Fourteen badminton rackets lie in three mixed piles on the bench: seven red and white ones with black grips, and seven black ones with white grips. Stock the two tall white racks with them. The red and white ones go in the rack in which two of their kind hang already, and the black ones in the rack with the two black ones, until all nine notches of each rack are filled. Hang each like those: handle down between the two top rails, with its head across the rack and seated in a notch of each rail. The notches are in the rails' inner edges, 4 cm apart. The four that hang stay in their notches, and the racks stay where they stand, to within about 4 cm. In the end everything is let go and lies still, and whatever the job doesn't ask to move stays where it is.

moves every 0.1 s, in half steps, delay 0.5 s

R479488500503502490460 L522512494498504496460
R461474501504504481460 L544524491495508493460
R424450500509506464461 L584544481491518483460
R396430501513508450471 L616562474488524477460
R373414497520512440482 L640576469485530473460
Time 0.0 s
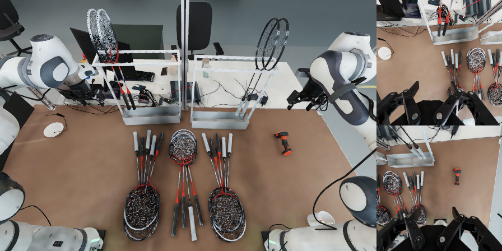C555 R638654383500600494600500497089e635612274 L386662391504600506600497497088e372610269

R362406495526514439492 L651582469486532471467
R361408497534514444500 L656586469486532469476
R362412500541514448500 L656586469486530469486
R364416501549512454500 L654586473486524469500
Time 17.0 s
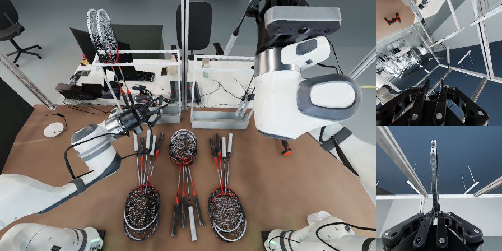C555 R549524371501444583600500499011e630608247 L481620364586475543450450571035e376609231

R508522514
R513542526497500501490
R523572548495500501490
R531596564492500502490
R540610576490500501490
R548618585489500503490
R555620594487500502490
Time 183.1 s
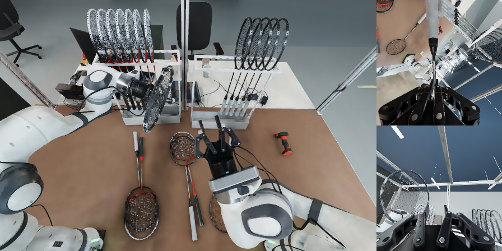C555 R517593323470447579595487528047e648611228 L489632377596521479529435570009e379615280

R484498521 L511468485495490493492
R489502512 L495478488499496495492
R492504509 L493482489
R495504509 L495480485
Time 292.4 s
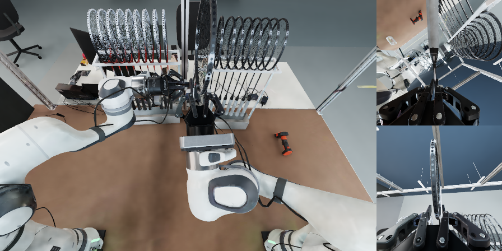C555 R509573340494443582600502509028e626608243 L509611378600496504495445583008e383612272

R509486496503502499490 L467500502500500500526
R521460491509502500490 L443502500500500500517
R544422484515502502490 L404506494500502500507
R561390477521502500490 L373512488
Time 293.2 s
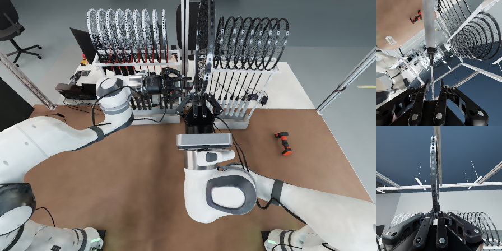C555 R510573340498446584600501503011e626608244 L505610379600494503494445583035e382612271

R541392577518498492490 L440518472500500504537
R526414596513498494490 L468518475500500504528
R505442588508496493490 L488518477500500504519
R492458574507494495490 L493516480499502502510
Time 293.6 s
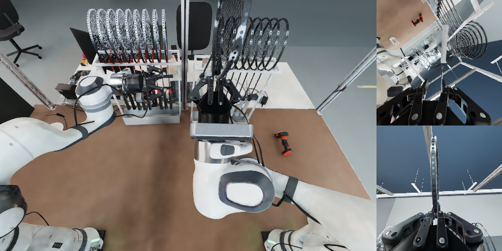C555 R520556338503438579600504499011e629608241 L486610380600494503494444583047e378610266

R483472546507492495490 L493514484
R483478522507492495490 L494512487
R487480506507492495490 L493510489
R491480500507492495490 L493506492
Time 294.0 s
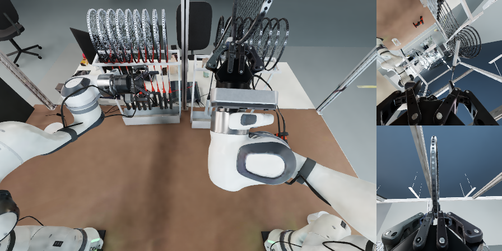C555 R529541349505434575600503496011e630608243 L477611379600494504494444583083e376609261

R495482497507492495490 L497502494
R495484497507492495490
R497488501506492497490
R502492501503494499490
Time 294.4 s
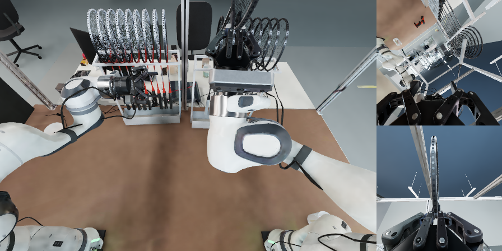C555 R528539356505434575600502495011e627608247 L476612377600495503495445583089e376609260

R504496500 L503502502
R504498498 L502502504
R503500495 L500502504
R502502497 L500502504
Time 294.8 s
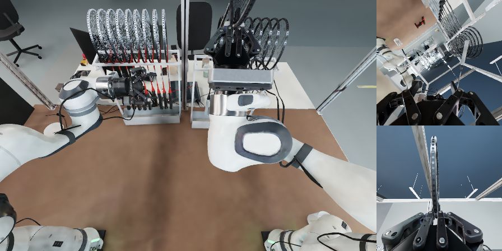C555 R527537356503432573600501497011e627608248 L475612376600495503495445583089e376608259

R502504497 L500502504
R501504498 L502502504
R501504498 L502502504
R501504498 L502502504
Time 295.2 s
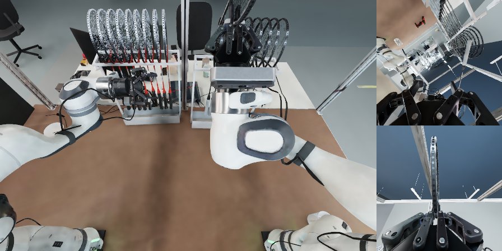C555 R527536357501432573600500499011e627608248 L476612376600495503495445583089e376608259

R501504498 L502502504
R501504498 L502502504
hold
hold
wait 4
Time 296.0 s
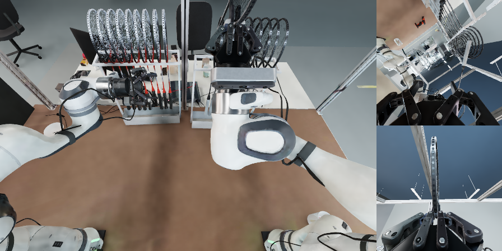C555 R527536356501432573600500499011e627608247 L476613376600495503495445583089e376608259

R500520516
R500542532499500502490
R501564558495500501490
R501578579492502502490
R501580604487502502490
R499578624485502503490
R496572640477502503490
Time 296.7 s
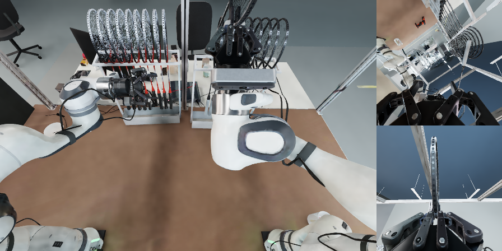C555 R527538357500432573600500500011e627608247 L476613376600495503495445583089e376609259

R492566655473500503490
R490562662470500504490
R486560665468500503490
R483568663468500503490
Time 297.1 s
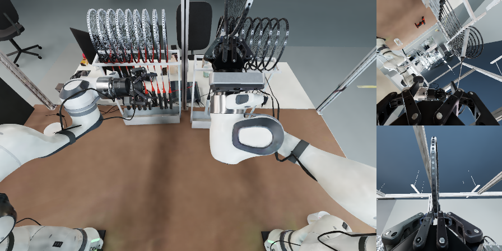C555 R528549368501436577600501500011e626608250 L476613376600495503495444583089e376609259

R480576659467500502490
R477586648466502499490
R478594639466502499490
R476604627466500499490
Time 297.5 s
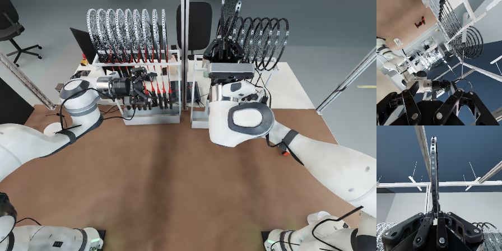C555 R530562389501446584600501499011e621610258 L476613377600495503495445583089e376609259

R477610621465500496490
R479614610467500497490
R480616604467500497490
R483614587470500497490
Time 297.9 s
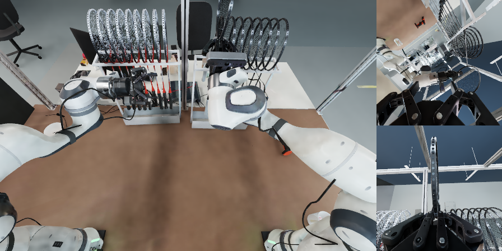C555 R531575411502461592600503499011e616613270 L476613377600495503495444583089e376609259

R485614574472500496490
R490608559475498495490
R491604548477498496490
R491592536481498496490
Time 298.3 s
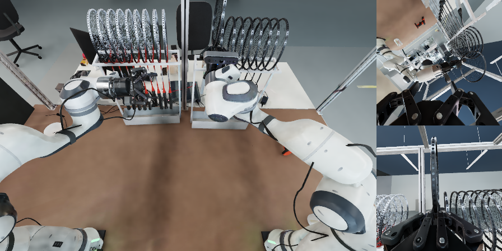C555 R530593427502477597600503498011e611618279 L476613377600495503495444583089e376609259

R492584526486498497490
R491572516490498497490
R492562509492498498490
R490542506
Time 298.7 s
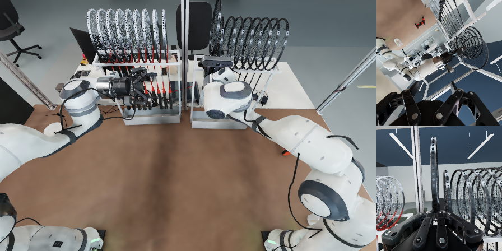C555 R531612437503490599600503498011e609622286 L476613377600495503495444583089e376609259

R490522501
R488510500
R488504500
R490504501
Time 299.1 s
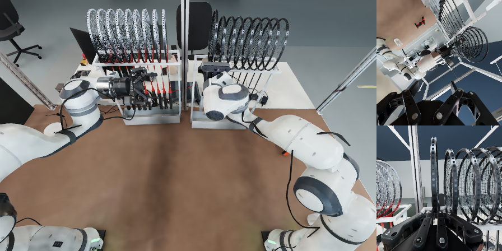C555 R531623441502496600600502498011e608624288 L476613377600495503495444583089e376609259

R488504500
R490504501
R492504502
R495502501
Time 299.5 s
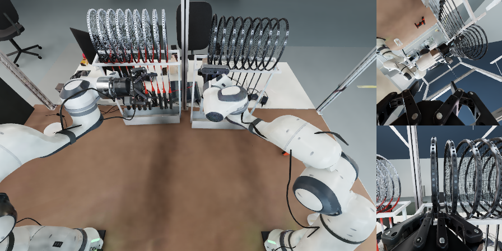C555 R531627441502498600600502498011e608624289 L476613377600495503495444583089e376609259

R495500501
R496498502
R499498502
R499496502
R499496502
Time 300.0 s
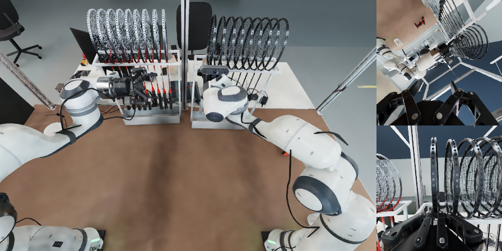C555 R530627441501498600600502499011e608624289 L476613377600495503495444583089e376609259

hold
hold
hold
hold
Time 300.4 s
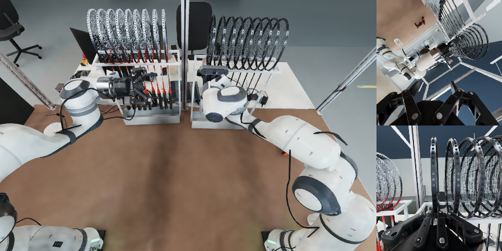C555 R530628441501498600600501499011e608624289 L476613377600495503495445583089e376609259

hold
R502500501500502500518
R502500501500502500518
R500502484500502500518
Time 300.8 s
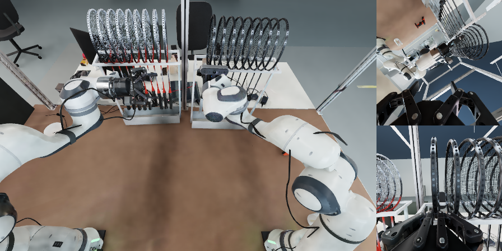C555 R530627441501498600600502499011e608624289 L476613377600495503495445583089e376609259

R501504466500502500508
R503506437
R509506411
R516504387
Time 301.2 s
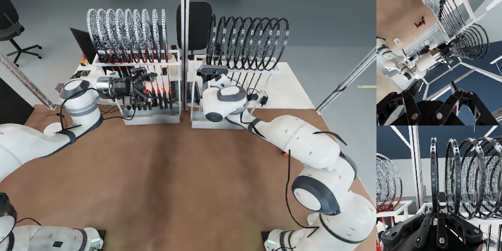C555 R530627441501498600600502499015e608624289 L476613377600495503495445583089e376609259

R522504372
R528506371500504500540
R530510372500504500540
R532512392500504500540
